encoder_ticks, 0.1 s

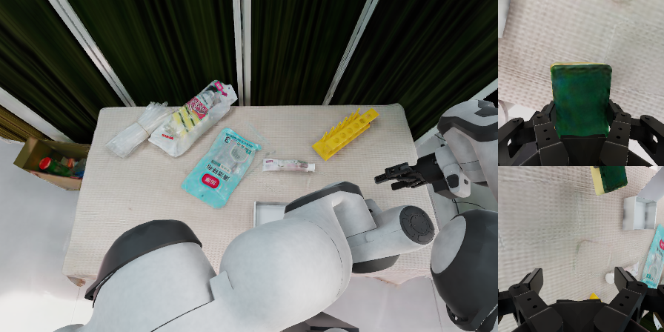R joints 1 22 -32 -120 41 108 79, 467 -396 130, -8 57 -82, 0 82 57, 85. L joints -43 30 -19 -113 15 141 -138, 291 -289 83, 0 0 -100, 37 -93 0, 56. Camera 194 11 884, 38 0 -92, 4 -100 1
2062,2304,1684,687,2512,3275,2941,85,1564,2386,1829,758,2216,3650,475,56

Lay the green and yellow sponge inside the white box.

2062,2304,1684,687,2512,3275,2941,85,1566,2387,1828,759,2215,3649,480,15
